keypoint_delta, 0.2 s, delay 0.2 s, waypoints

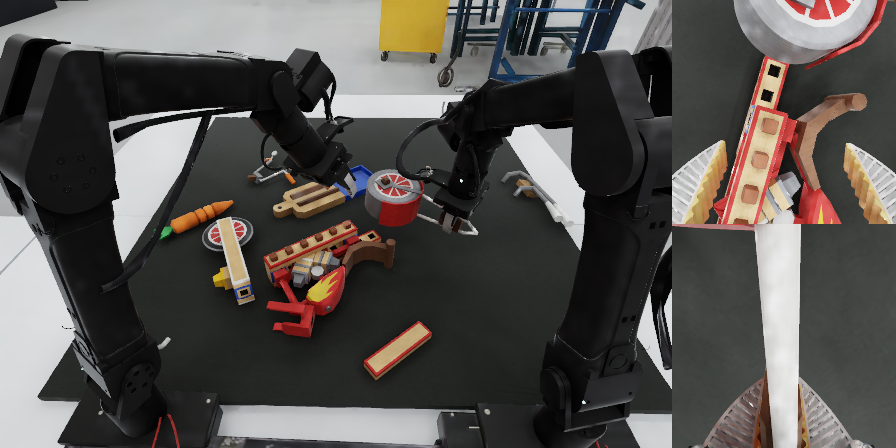R 222 471 541, -3 100 8, 63 -4 77, 13. L -3 376 538, 46 86 23, 71 -20 -68, 60. Camera 566, -1 66 76, 100 1 0

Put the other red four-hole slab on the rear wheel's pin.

R506502497521500504505500484 L498501499498502510495497508
